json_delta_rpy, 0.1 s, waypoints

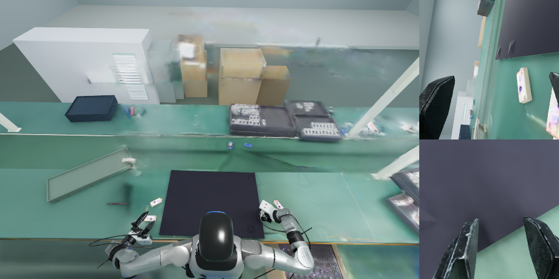R 203 -247 35, 29 51 -81, 87 -50 -1, 38. L 148 334 86, 86 -49 -12, -22 -15 -96, 82. Camera -100 32 1033, 64 1 -77, 3 -100 1

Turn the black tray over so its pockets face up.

{"right": {"position": {"x": 0.6, "y": 0.2, "z": 0.5}, "rotation": {"roll": -0.2, "pitch": -0.2, "yaw": 0.0}, "grip": 0.45}, "left": {"position": {"x": -38.8, "y": -10.1, "z": 0.7}, "rotation": {"roll": 12.3, "pitch": -0.6, "yaw": -7.4}, "grip": 1.00}}
